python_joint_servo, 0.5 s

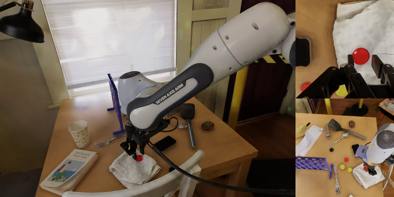R joints 9 50 -5 -80 4 130 26, 729 71 54, 0 0 -100, 36 93 0, 36. Camera 418 521 595, 43 -77 -47, -89 -45 -7
arm.servo_j([0.158, 0.879, -0.084, -1.393, 0.077, 2.275, 0.447])
arm.gripper.move(0.036)

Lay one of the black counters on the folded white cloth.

arm.servo_j([0.164, 0.894, -0.091, -1.375, 0.077, 2.265, 0.450])
arm.gripper.move(0.044)
